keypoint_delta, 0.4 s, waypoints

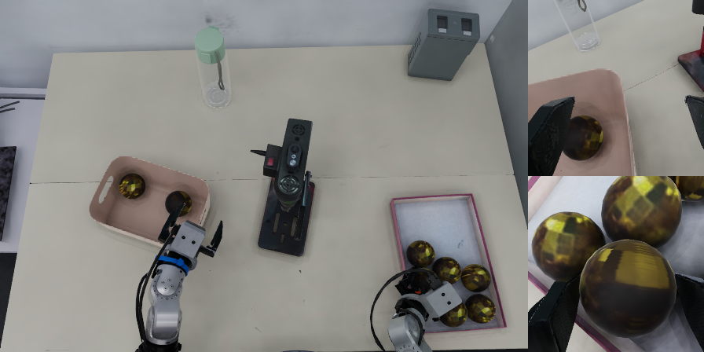R 352 1051 193, 47 60 64, 57 35 -74, 68. L -123 947 306, 31 30 90, 90 22 -38, 81. Camera 1079, 1 92 39, 100 -1 0

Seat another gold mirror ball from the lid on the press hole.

R500499501502500498498498505 L500500500504501498496499502
